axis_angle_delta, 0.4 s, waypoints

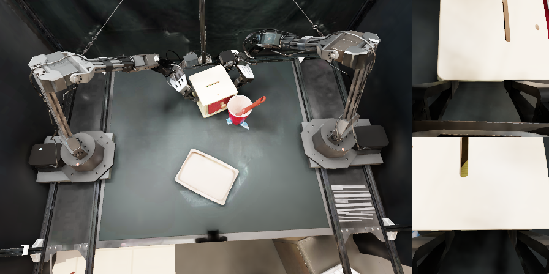R 283 -100 55, -21 50 -84, 94 35 -3, 67. L 229 48 61, -13 -61 -78, -87 -31 39, 67. Camera -305 9 926, 37 0 -93, -5 -100 -2

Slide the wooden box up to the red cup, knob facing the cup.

right position: -2.2 -3.4 0.5; rotation: 0.81 -0.09 -0.59 2.1
left position: 0.7 -6.5 2.5; rotation: -0.83 -0.42 -0.37 3.0; gripper: 6.7
